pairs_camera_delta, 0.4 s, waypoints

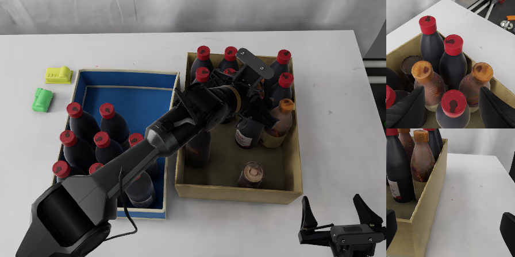R 283 152 711, -4 -74 67, 100 -5 1, 100. L 138 -74 738, 56 -18 81, 68 66 -32, 54. Camera 865, 1 -46 -89

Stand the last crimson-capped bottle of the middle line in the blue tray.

R: position x=+0 y=+0 z=+0 rotation rx=+0.0 ry=+0.1 rz=+0.0 grip=+1 | L: position x=-3 y=+15 z=+16 rotation rx=-2.6 ry=-2.3 rz=+1.2 grip=+1
